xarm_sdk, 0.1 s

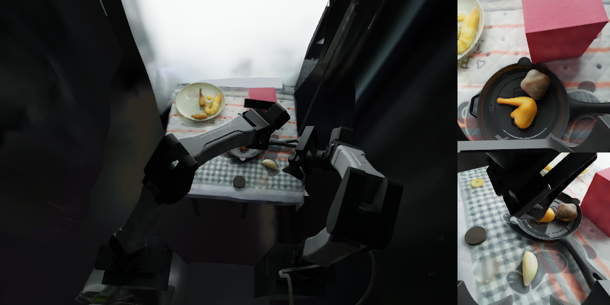R 314 -223 51, 36 73 -58, 90 -44 1, 46. L 378 -89 67, 59 6 -81, -2 -100 -9, 50. Camera -102 -26 849, 49 1 -87, 5 -100 2
right.set_servo_cartesian([314.2, -223.4, 51.2, 179.5, -54.7, 64.6])
right.set_gripper_position(529)
left.set_servo_cartesian([377.7, -89.0, 67.1, -173.8, -35.9, -4.5])
left.set_gripper_position(578)

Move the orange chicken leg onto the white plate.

right.set_servo_cartesian([310.3, -221.0, 47.1, 181.2, -54.5, 63.5])
right.set_gripper_position(525)
left.set_servo_cartesian([369.4, -87.4, 69.2, -179.9, -39.3, 16.7])
left.set_gripper_position(850)
